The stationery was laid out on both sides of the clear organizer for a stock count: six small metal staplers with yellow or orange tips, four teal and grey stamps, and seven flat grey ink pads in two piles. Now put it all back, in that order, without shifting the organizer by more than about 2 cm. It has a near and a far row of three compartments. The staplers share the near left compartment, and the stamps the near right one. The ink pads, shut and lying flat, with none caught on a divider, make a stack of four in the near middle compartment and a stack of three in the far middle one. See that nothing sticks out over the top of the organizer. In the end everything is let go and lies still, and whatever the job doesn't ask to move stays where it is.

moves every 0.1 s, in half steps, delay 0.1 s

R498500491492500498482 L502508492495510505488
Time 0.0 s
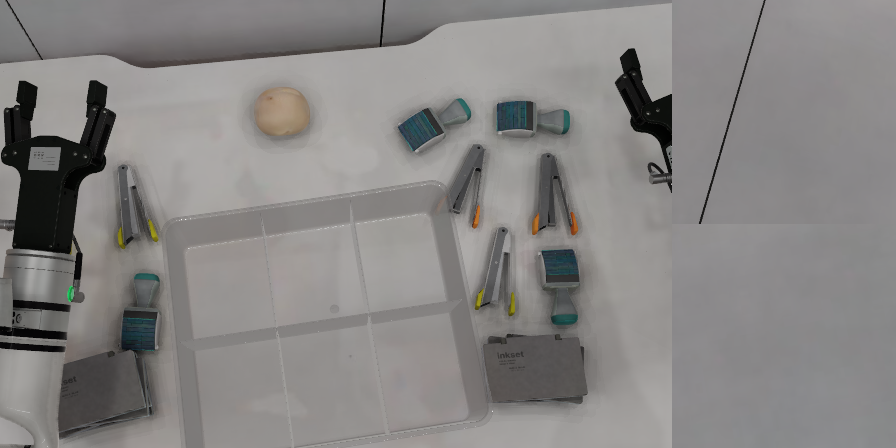C571 R574689359482495598597515518063e584645253 L438676343508481598595472487064e442646236

R495498483483500495482 L501516484488520508488
R493490472471500494488e574370602 L483522472480520510492
R493490462461500490500e561362587 L470524464473516511500e351436457
R487498451455500489500e542368569 L453520456467512514500e362422445
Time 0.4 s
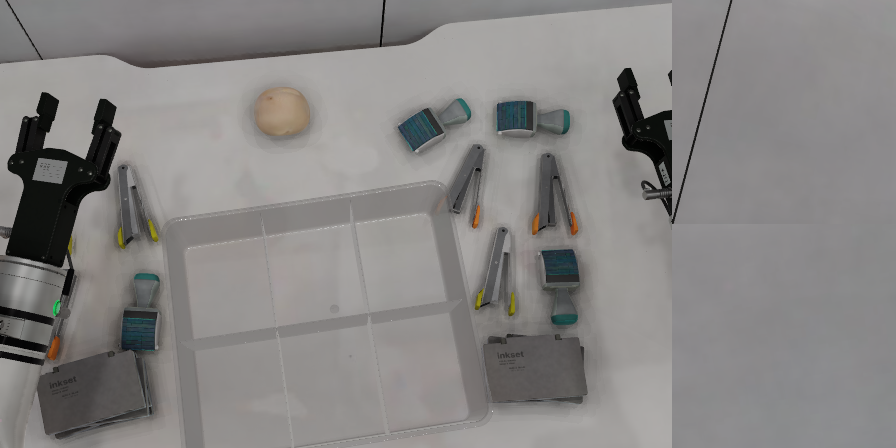C571 R572692354482511598598514517046e592631265 L440680340522491597594474477052e429641233

R487496453457500490500 L447524457464508519500
R486498455459500490500 L459530459457506520500
R484502454459500490500 L462532464453504523500
R482504454459498492500 L471540462446504526500
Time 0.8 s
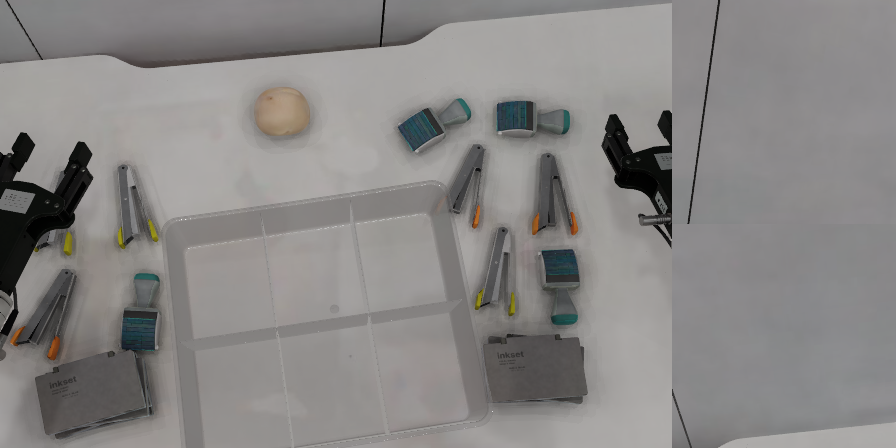C571 R569695342484543589599511513046e596608275 L434685331528521594595479477052e407624225

R482504454459498492500 L473548458443506530500
R485504452459498490500 L482548456443512530500e478422508
R481504451460498488500 L482548456443514530500e492430529
R477506451459498490500 L483552452442514527500
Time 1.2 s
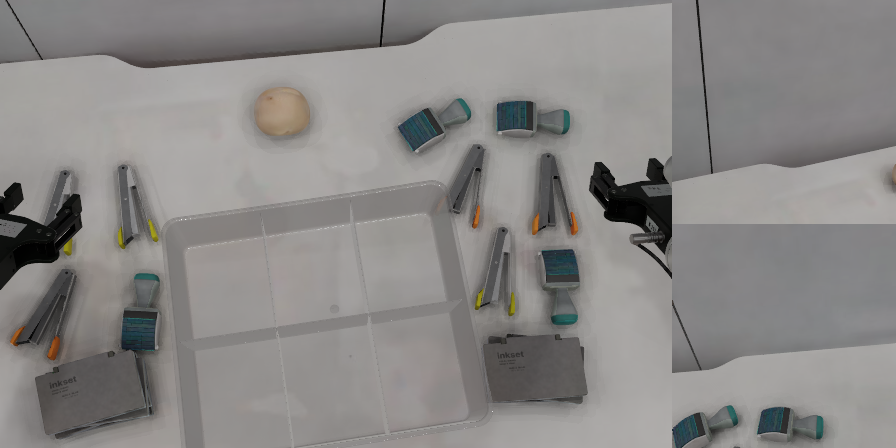C571 R566698331487569571599508511046e590590279 L430696322524562575597490477052e400607226

R471508450459498492500 L489548453443514524500
R454502452460490488500e364428488 L487540463449514521500
R452502452460488488500 L489544463450508515500
R468506453461494490500 L495548462451506511500
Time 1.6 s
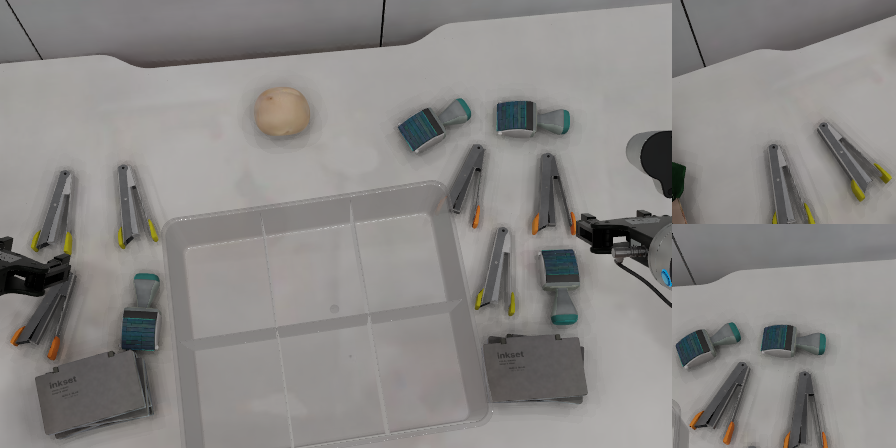C571 R562700319493589545600504509046e569574279 L425707312516590542596496471052e403600237

R478506455463498491500 L502546468455506510500
R486506467473498493500 L506542471464502509500
R488504479481498494500 L503536472468500508500
R494502489490500498500 L505520487483502505500
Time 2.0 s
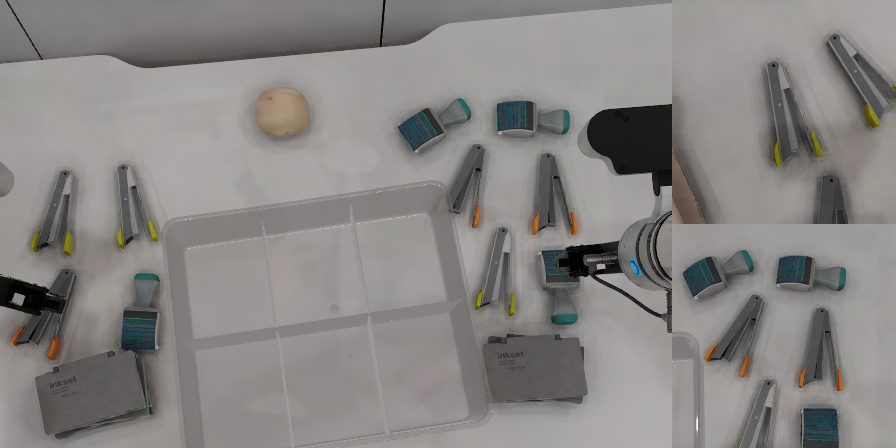C571 R558702311497597523599500511046e561570276 L422716305508599513596496471052e413605249

R496500497 L513508498
L508502500
hold
hold
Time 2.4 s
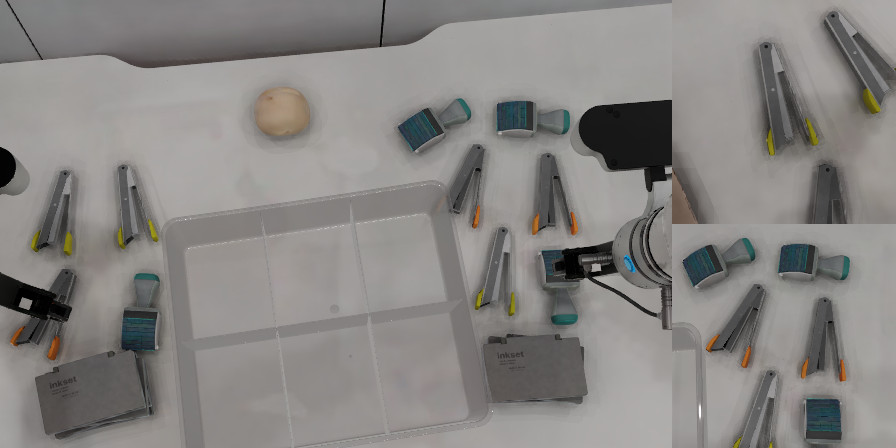C571 R557702310498598521599500510046e561570276 L423718304507599508595495470052e417607252

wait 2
R494502497e500502500
R484508489495496503500e500506502
R468514477491492504500e503512505
R455520469487494506500e503516507
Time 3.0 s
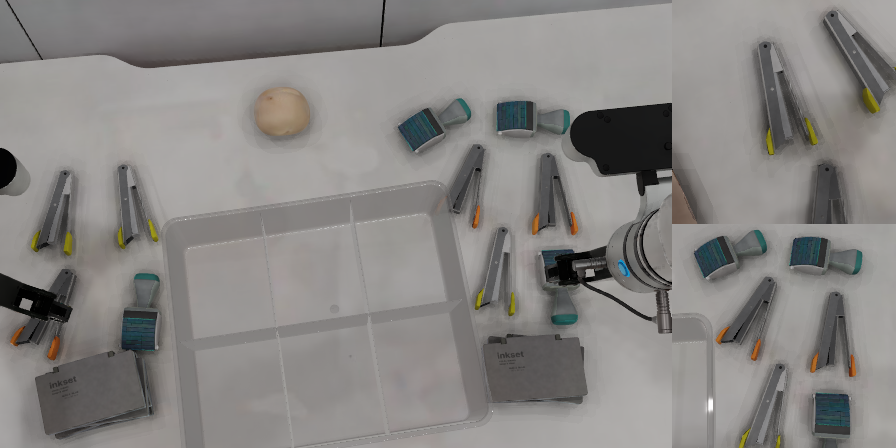C571 R555703308496598519599502513046e561571277 L423718304507599508595496470052e417607252

R443524458484486507500e504522509
R440524454484486509500e506526509
R437522449482486509500e508530510
R434520451482486507500e510534510
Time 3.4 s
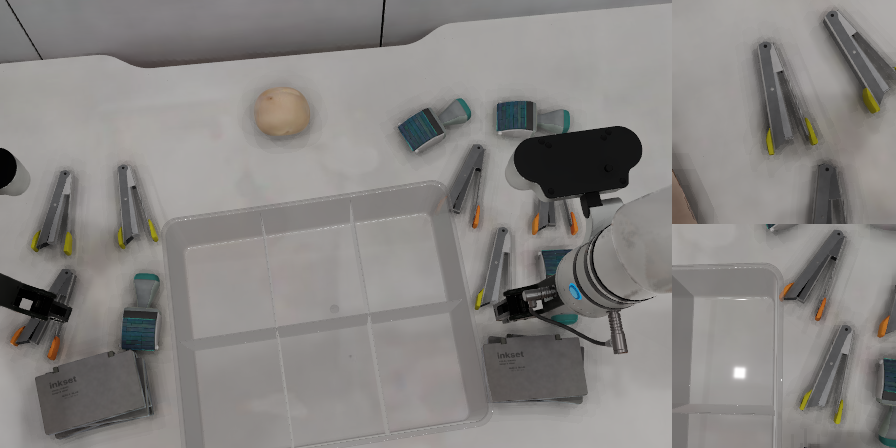C571 R542707299488599507597510521046e562576278 L423718304507599508595496470052e417607252

R437518455485484505500e510538510
R446516463487486504500e512542511
R452512474489490504500e515544509
R461510490492494500500e515546509
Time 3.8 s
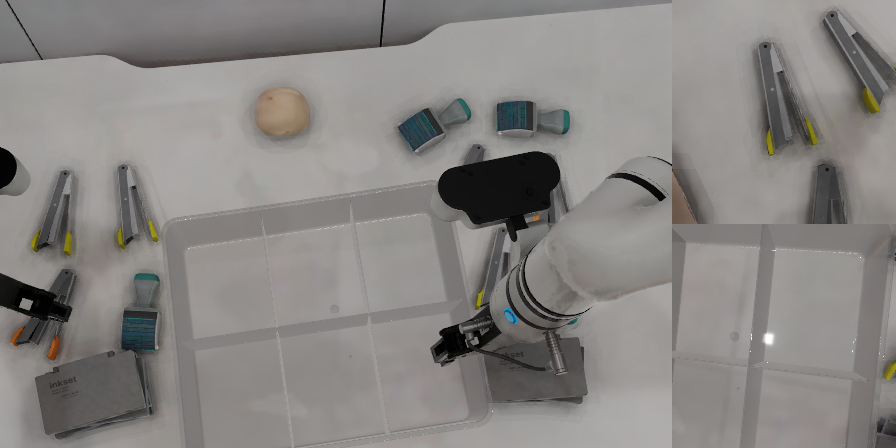C571 R527709291483598495594518529046e565583280 L423718304507599508595496470052e417607252

R471508505e515548507
R480506519501502496500e515548505
R492506531503508494500e516548503
R503506545503516493500e516548501
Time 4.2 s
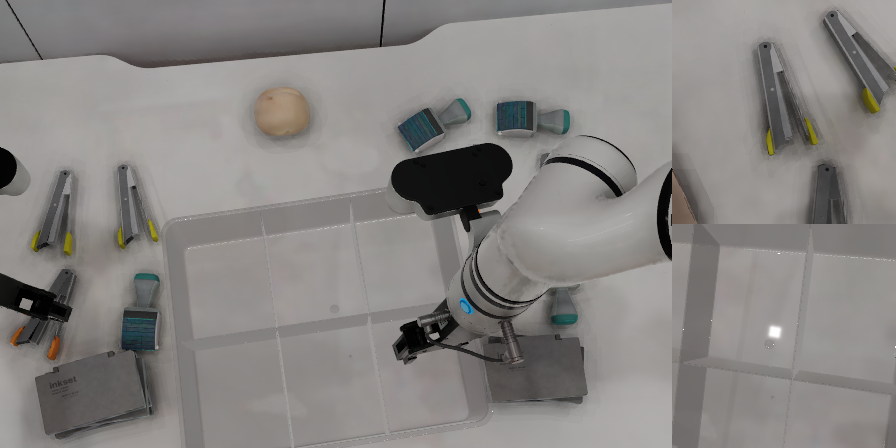C571 R520709293483598494594518529046e568592282 L423718304507599508595496470052e417607252

R516506552504522491500e516548499
R530506555506526491500e517544497
R543508553506528489500e517542495
R553508553505532487500e513540494
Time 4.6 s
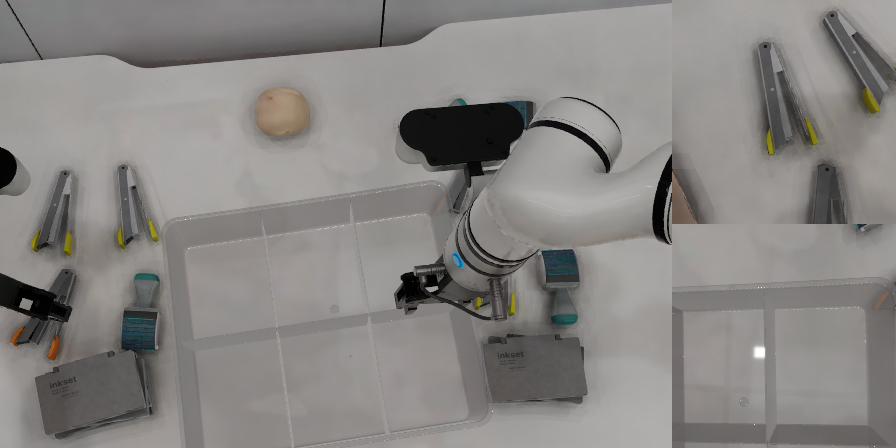C571 R522709305487599500598513514046e571601281 L423718304507599508595496470052e417607252

R558510546503534486500e511538494
R562510536503534486500e512534492
R562510526501530486500e512530492
R560510518500526488500e509526494
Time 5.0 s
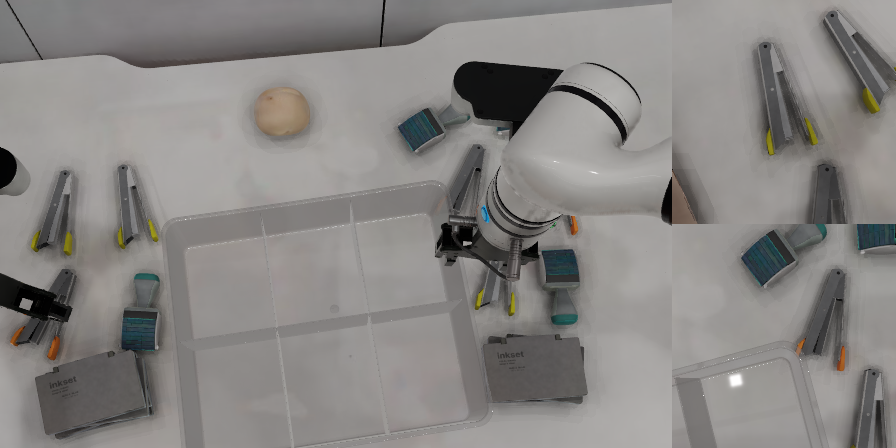C571 R533710315497600506600504491046e574608280 L423718304507599508595496470052e417607252

R551510510500524490500e509520494
R540508506499518494500e507514495
R522506502499510496500e503510496
R510504500e498504498
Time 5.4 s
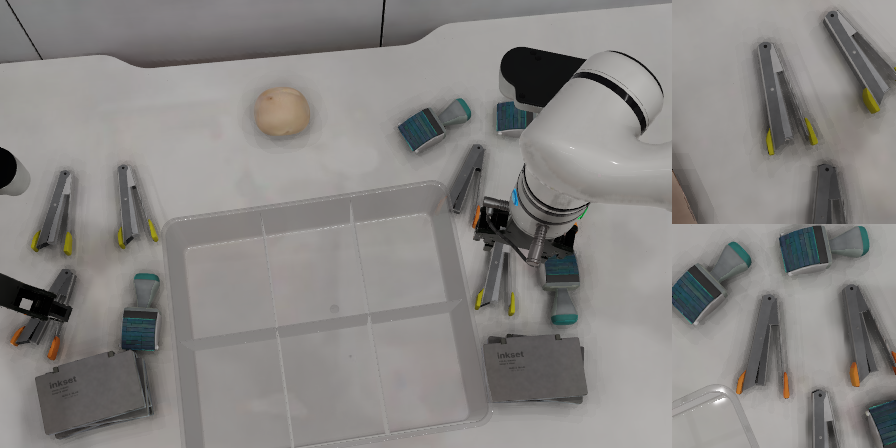C571 R542711317503600506597498477046e576611279 L423718304507599508595496470052e417607252

R502502498
hold
hold
hold
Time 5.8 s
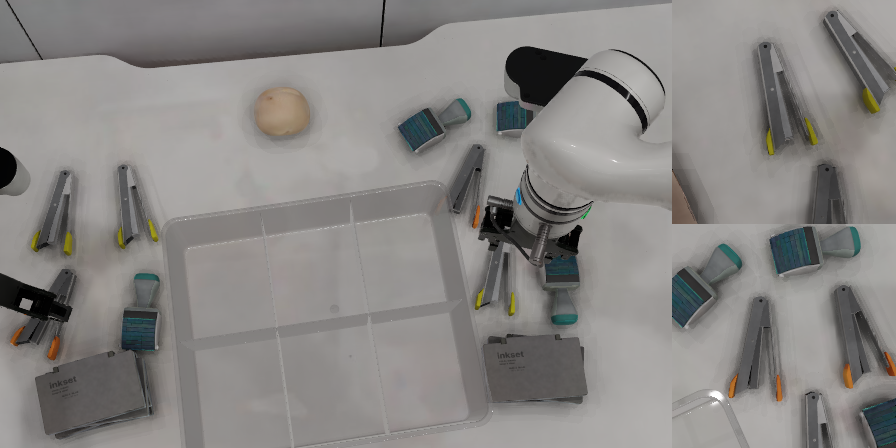C571 R543711317504600506597497476046e575612279 L423718304507599508595496470052e417608252

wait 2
R498520500 L500522508502502500500
R498538502 L501544516506504501500
R498540500 L511550516506502501500
R502534502500500502500 L514546513506500501500
R502518502 L510534510506500501500
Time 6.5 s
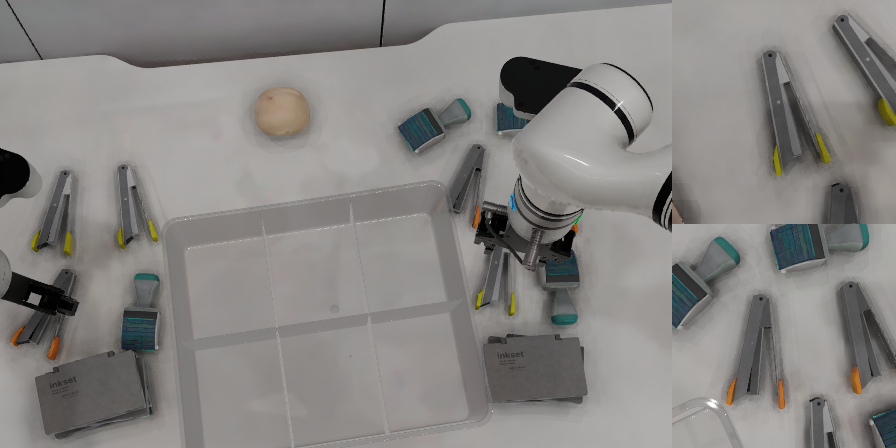C571 R543717318504600506597498476046e573615278 L423725308506599512595498469052e421613253

R502506498 L506526503504500503500
L500520502
L500518502502500500500
L504510501502500498460
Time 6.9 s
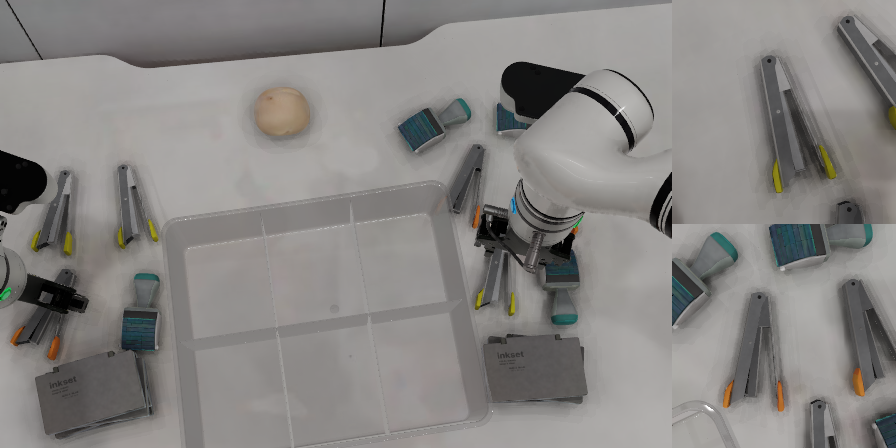C571 R543719318503600505597498476046e572616278 L424729310504599515595501468052e423616253

L503506496500500500460
L501502496500500500467
L498502498500500500485
L498502498500498500489
